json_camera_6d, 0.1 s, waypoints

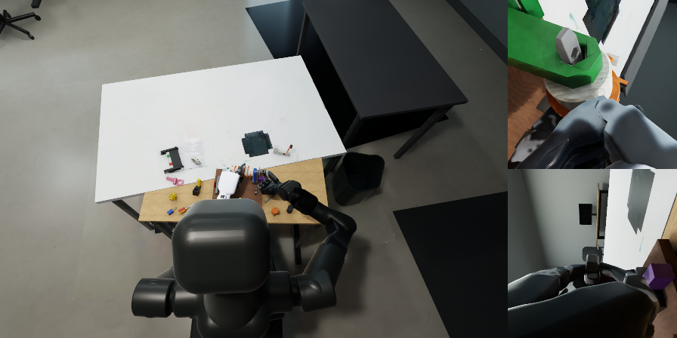R 45 11 1163, -43 -80 42, 0 46 89, 11, tips -22 110 162, -23 143 179, -27 98 112, -46 102 113, -63 103 107. L -50 16 1152, 70 -29 66, 16 -83 -54, 65, tips 47 96 160, 49 182 162, 42 111 102, 62 113 95, 77 117 89. Camera 1125, 2 -47 -88
{"right": {"position": [0.045, 0.011, 1.163], "rotation": [0.903, -0.380, 0.201, -0.003, 0.462, 0.887], "gripper": 0.011, "thumb": [-0.022, 0.110, 0.162], "index": [-0.023, 0.143, 0.179], "middle": [-0.027, 0.098, 0.112], "ring": [-0.046, 0.102, 0.113], "little": [-0.063, 0.103, 0.107]}, "left": {"position": [-0.050, 0.016, 1.152], "rotation": [-0.699, -0.478, 0.531, 0.159, -0.829, -0.537], "gripper": 0.065, "thumb": [0.047, 0.096, 0.160], "index": [0.049, 0.182, 0.162], "middle": [0.042, 0.111, 0.102], "ring": [0.062, 0.113, 0.095], "little": [0.077, 0.117, 0.089]}}

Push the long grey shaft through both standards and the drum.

{"right": {"position": [0.045, 0.011, 1.163], "rotation": [0.904, -0.378, 0.200, -0.003, 0.463, 0.886], "gripper": 0.000, "thumb": [-0.022, 0.110, 0.162], "index": [-0.023, 0.143, 0.179], "middle": [-0.027, 0.098, 0.112], "ring": [-0.046, 0.102, 0.113], "little": [-0.063, 0.103, 0.107]}, "left": {"position": [-0.061, 0.020, 1.150], "rotation": [-0.716, -0.457, 0.527, 0.157, -0.842, -0.517], "gripper": 0.071, "thumb": [0.047, 0.097, 0.160], "index": [0.049, 0.181, 0.162], "middle": [0.042, 0.111, 0.102], "ring": [0.062, 0.113, 0.095], "little": [0.077, 0.117, 0.089]}}
